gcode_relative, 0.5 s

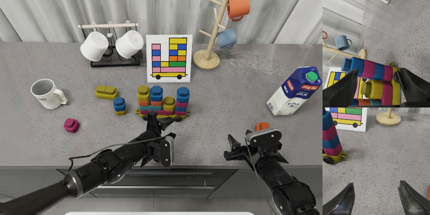R 263 -244 135, 88 16 -45, 20 -98 3, 59. L 287 -30 139, 65 -69 -32, -52 -10 -85, 47. Camera -3 5 697, 55 -1 -84, 0 -100 1

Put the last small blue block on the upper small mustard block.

T1 G91 G1 X0.0 Y0.0 Z0.0 A0.0 B0.0 C0.0 S60.4
T2 G91 G1 X20.6 Y25.8 Z2.1 A-14.3 B8.9 C10.8 S46.6
